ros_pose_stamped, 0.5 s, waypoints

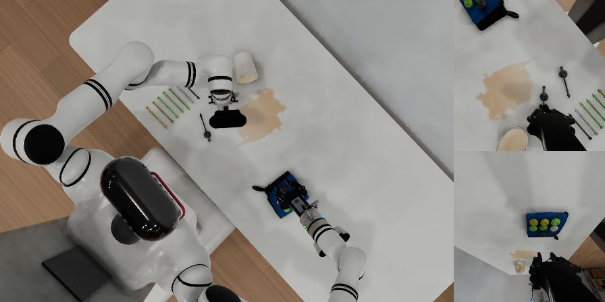R 293 -206 91, 14 69 -71, -98 20 0, 29. L 361 103 11, 0 0 -100, -73 68 0, 7. Camera 197 -74 1321, 5 5 -100, 69 -72 0
right_pose: {position: {x: 0.2929, y: -0.2060, z: 0.0911}, orientation: {x: -0.584, y: 0.719, z: 0.239, w: 0.293}}
right_gripper: {position: 0.0292}
left_pose: {position: {x: 0.3611, y: 0.1025, z: 0.0109}, orientation: {x: -0.399, y: 0.917, z: -0.002, w: 0.001}}
left_gripper: {position: 0.0069}

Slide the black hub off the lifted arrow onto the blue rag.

right_pose: {position: {x: 0.2929, y: -0.2058, z: 0.0912}, orientation: {x: -0.583, y: 0.719, z: 0.239, w: 0.293}}
right_gripper: {position: 0.0278}
left_pose: {position: {x: 0.3601, y: 0.1036, z: 0.0090}, orientation: {x: -0.403, y: 0.915, z: 0.001, w: 0.003}}
left_gripper: {position: 0.0000}
